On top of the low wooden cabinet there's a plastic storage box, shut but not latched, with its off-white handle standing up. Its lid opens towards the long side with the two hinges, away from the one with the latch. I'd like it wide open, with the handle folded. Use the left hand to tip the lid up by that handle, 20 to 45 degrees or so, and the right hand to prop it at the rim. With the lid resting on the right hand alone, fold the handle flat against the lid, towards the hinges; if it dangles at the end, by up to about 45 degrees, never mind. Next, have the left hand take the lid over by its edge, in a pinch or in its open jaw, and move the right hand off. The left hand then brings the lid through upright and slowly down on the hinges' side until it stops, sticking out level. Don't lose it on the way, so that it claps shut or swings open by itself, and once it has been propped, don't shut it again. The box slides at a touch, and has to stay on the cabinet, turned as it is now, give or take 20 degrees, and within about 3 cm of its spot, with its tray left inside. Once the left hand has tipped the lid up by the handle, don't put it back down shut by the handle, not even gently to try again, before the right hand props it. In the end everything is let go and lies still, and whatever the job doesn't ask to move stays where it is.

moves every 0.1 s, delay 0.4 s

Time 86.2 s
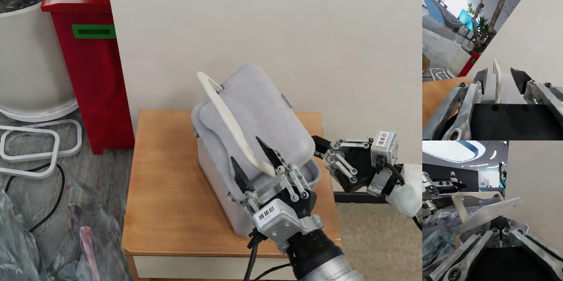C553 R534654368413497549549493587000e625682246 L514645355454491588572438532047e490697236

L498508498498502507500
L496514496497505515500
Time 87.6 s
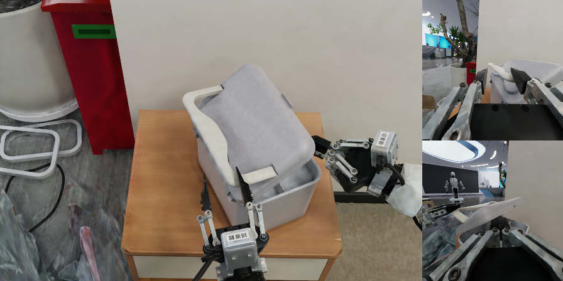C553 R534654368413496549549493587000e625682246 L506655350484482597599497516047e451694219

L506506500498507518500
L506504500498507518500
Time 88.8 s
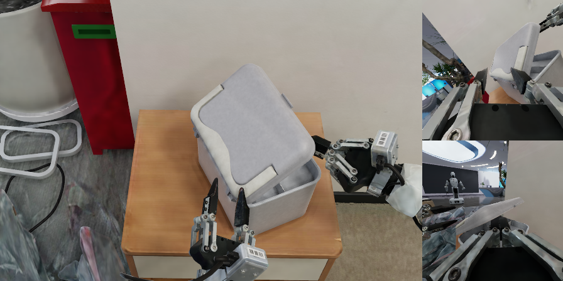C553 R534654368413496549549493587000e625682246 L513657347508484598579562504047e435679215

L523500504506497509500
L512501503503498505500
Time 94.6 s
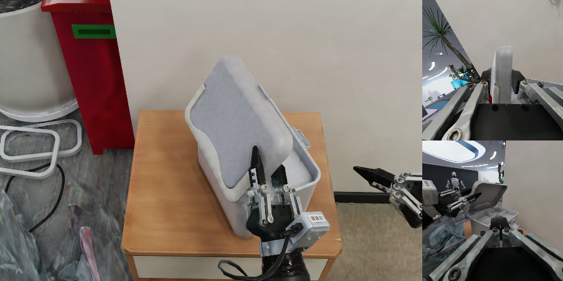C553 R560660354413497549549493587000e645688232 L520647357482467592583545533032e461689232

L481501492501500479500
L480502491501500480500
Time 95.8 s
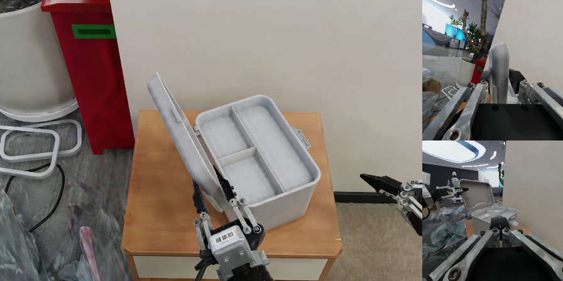C553 R561661353413497549549493587000e646689230 L498651347463488592588462530032e470705219

L488514494501504481500
L489514494501504482500
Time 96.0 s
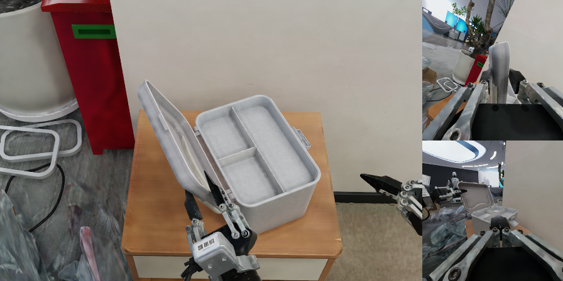C553 R561660353413496549549493587000e646689230 L496654346464492593582450527032e471707216

L490515494502505482500e494507482
L490515494502505482500e493506481
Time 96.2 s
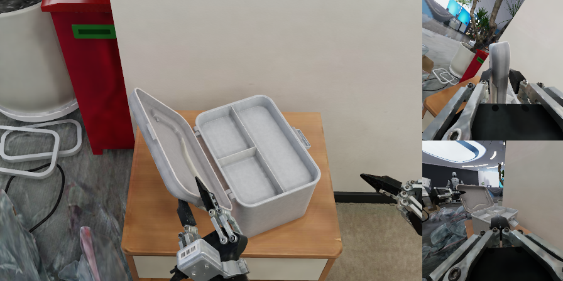C553 R561660353413496549549493587000e646689230 L494657345466496594574438525032e471709213

L491515495501504483500
L493514496502505483500
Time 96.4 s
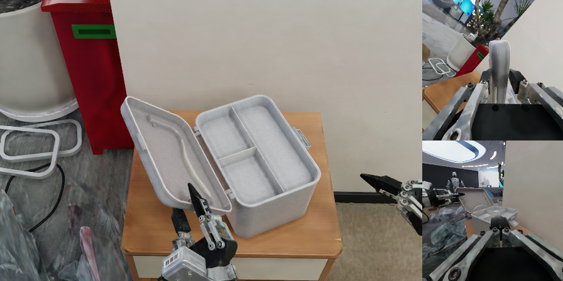C553 R561660353413496549549493587000e646689230 L492659344469500595566428522032e471711209

L494516496502505483500
L493517496501505483500
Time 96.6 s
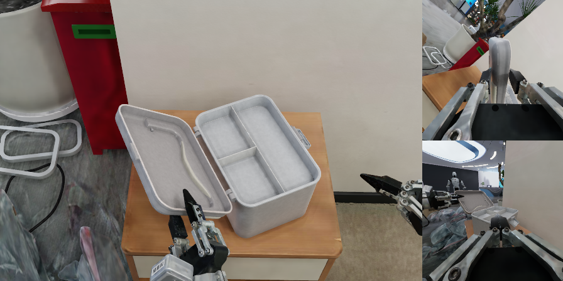C553 R561660353413496549549493587000e646689230 L490663343473502596557420518032e471713206

L495516497502506483500e495505479
L495516497503506484500e494504478
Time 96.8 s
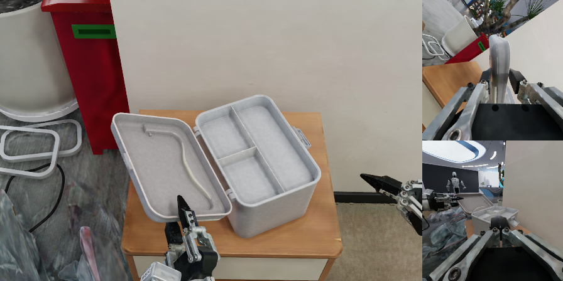C553 R561660353413496549549493587000e646689230 L490665343477504597547413514032e471714202

L495518497502506485500
L496517498502506486500
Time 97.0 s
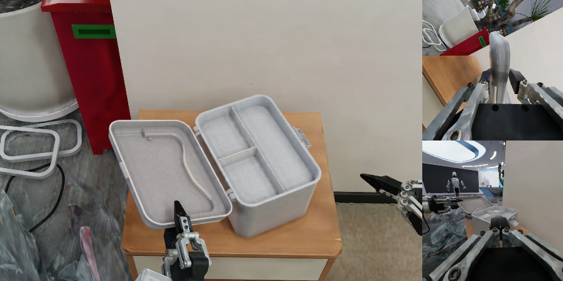C553 R561660353413496549549493587000e646689230 L489669342482506598536407512032e471716197

L496511499501503491500
L497510500501502493500
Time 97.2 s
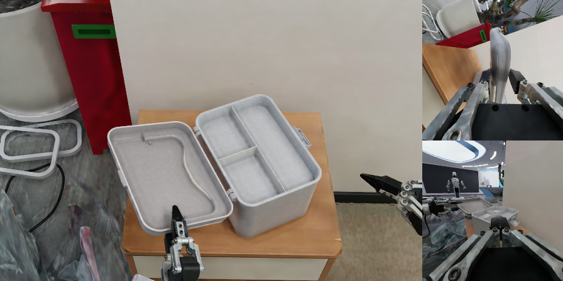C553 R561660353413497549549493587000e646689230 L489672342487505599525403508032e470717193

L500508500502504492500e496500490
L500511500501504493500e494500490
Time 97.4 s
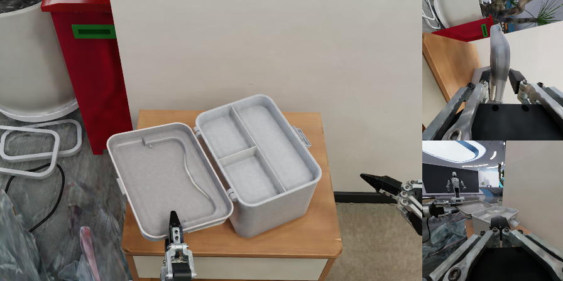C553 R561660353413497549549493587000e646689230 L489675341493504600515401505032e471718189

L498509500501503494500
L500508500502503494500
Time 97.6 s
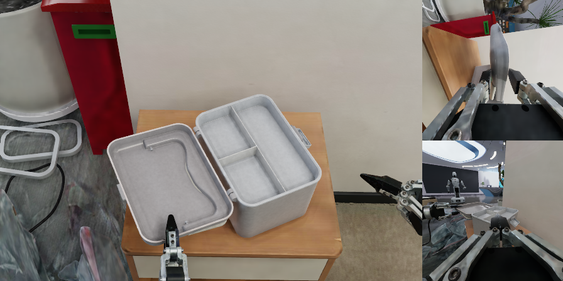C553 R561660353413497549549493587000e646689230 L488676341494503600510401504032e471718187

L499508499501502495500
L500508499500502495500
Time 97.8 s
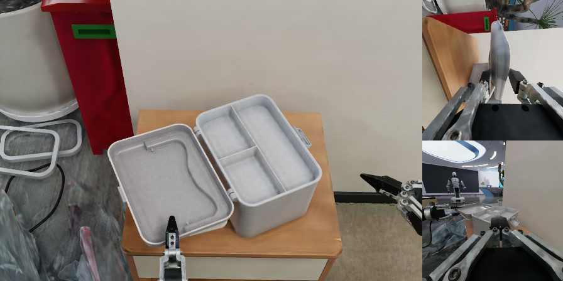C553 R561660353413497549549493587000e646689230 L489678341498502600504400502032e471718186

L500506500501502495500e494499495
L500504500501501497500e492498497
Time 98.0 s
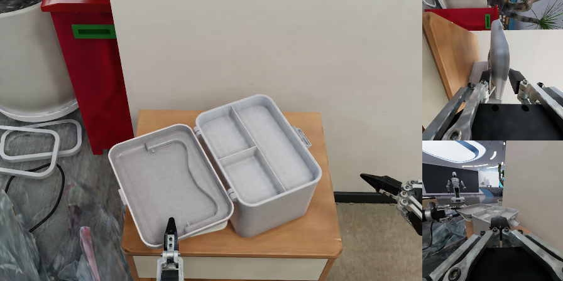C553 R561660353413497549549493587000e646689230 L489679341500500600500400500032e471719184

L500504500
L501502499
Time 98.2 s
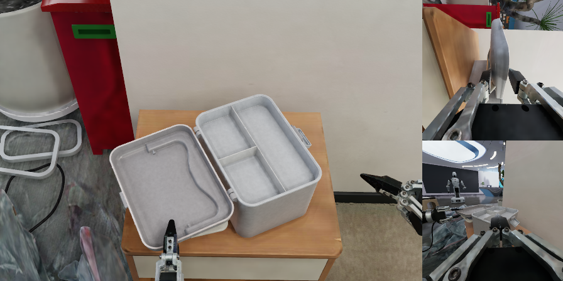C553 R561660353413497549549493587000e646689230 L489680341502500600496400500032e471719183

hold
hold
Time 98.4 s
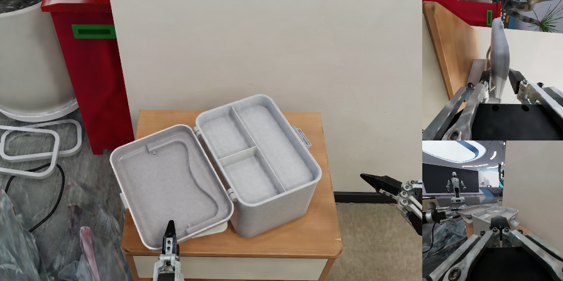C553 R561660353413497549549493587000e646689230 L489681341502499600493400499032e470719182

hold
hold
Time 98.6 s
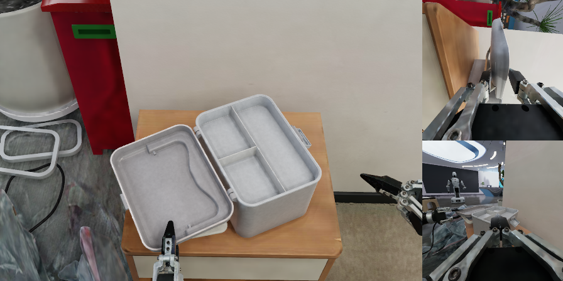C553 R561660353413497549549493587000e646689230 L489681341502499600493400499032e470719182

R500500500500500500540 L501501499500501500540
R500500500500500500540 L501501499500501500540
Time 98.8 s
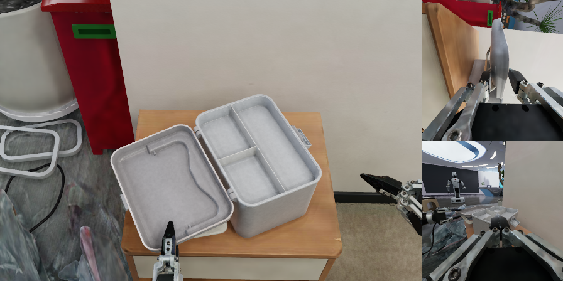C553 R561660353413497549549493587000e646689230 L489681341502499600493400500032e470718182

R500500500500500500540 L502500490500500500533
R500500500500500500540 L503500481500500500514
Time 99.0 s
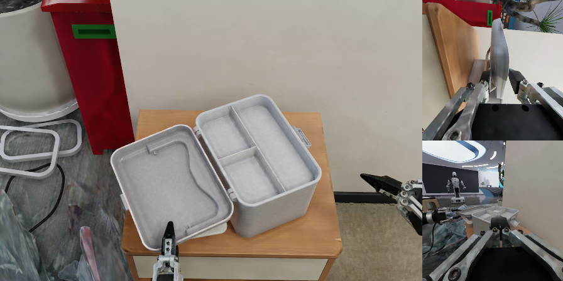C553 R561660353413496549549493587000e646689230 L489682341502499600493400500032e470718182

R500500500500500500540 L504498475
R500500500500500500540 L502497476
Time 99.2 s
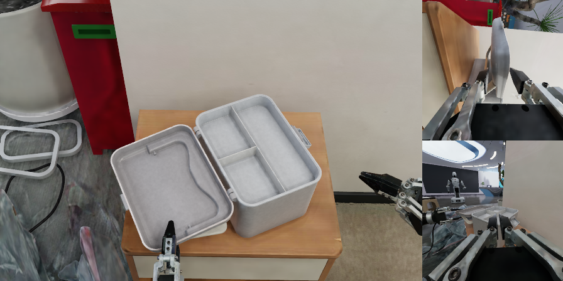C553 R561660353413496549549493587027e646689230 L489682341503499600493400500061e470718181

R500500500500500500535 L503496479
R500500500500500500522 L501498487
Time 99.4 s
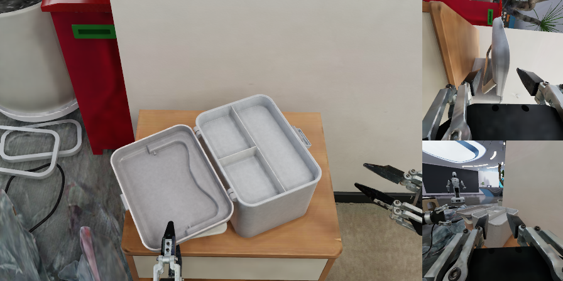C553 R561660353413497549549493587050e646689230 L490682338503499600493400500073e469719179

R500500500500500500511 L501496490
L500495491
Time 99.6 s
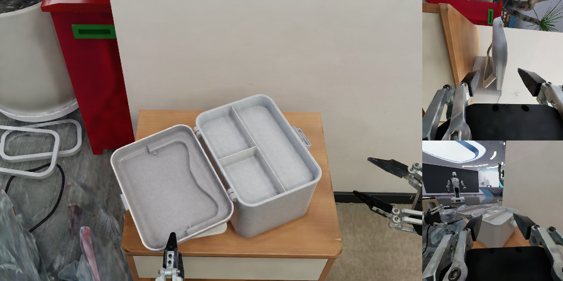C553 R561660353413497549549493587079e646689230 L491681333503499600493400500074e469719174

L500494491
L499495493
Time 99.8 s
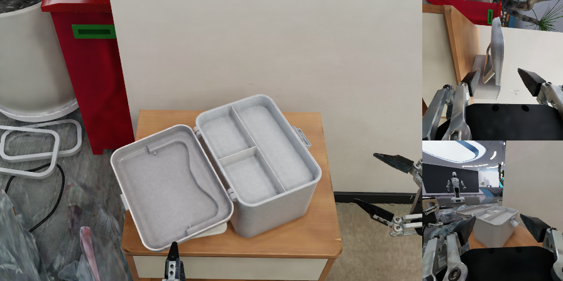C553 R561660353413496549549493587099e646689230 L492681330504499600493400500074e469719172

L499495494
L499496494
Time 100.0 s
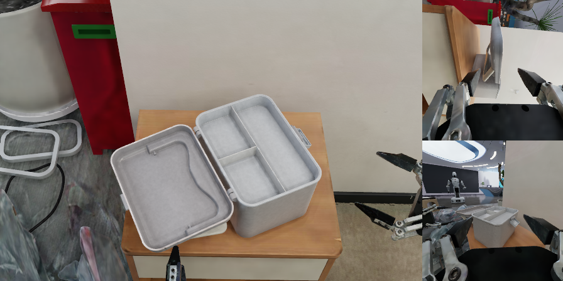C553 R561660353413496549549493587101e646689230 L493680328504499600493400500074e469719171

L500496493
L499497495
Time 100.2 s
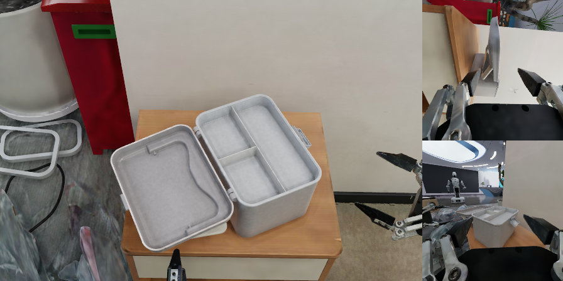C553 R561660353413496549549493587101e646689230 L493679327504499600493400500074e469718170

L499498497
L498500499
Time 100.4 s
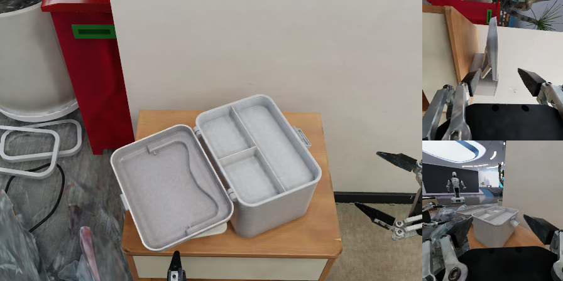C553 R561660353413496549549493587101e646689230 L493678325504499600493400500074e468718169

hold
hold
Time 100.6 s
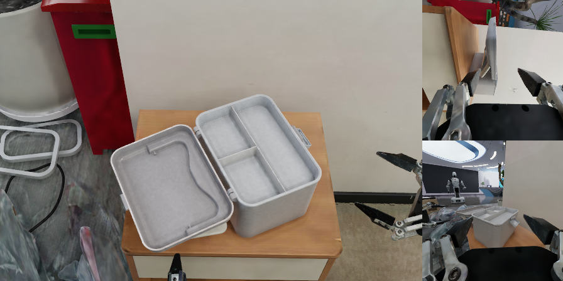C553 R561660353413496549549493587101e646689230 L493677324504499600493400500074e468718168

hold
hold
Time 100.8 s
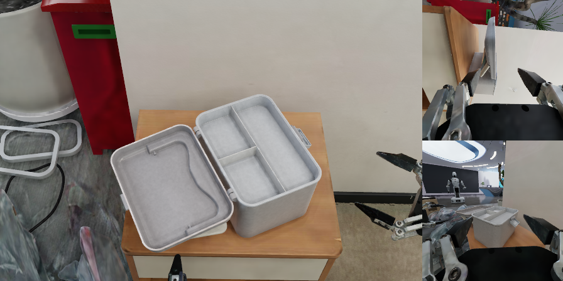C553 R561660353413496549549493587101e646689230 L493677324504499600493400499074e468718168

hold
hold
hold
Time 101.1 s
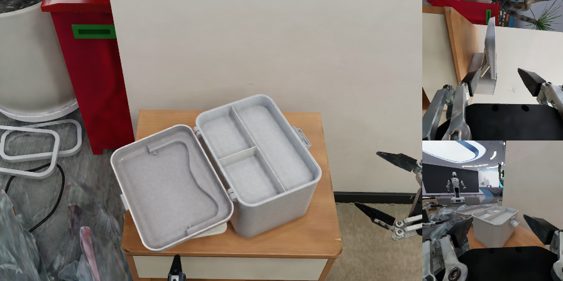C553 R561660353413496549549493587101e646689230 L493677324503499600493400500074e468718168

hold
hold
